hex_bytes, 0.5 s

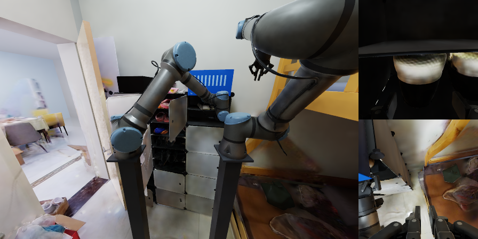R 523 -40 787, 13 94 31, 93 0 -37, 16. L 344 168 1008, 14 -9 99, -99 0 14, 82. Camera 387, 0 30 95, 100 0 0

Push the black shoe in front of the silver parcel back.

800800800800800800D1977B8306A781C8A77F8104
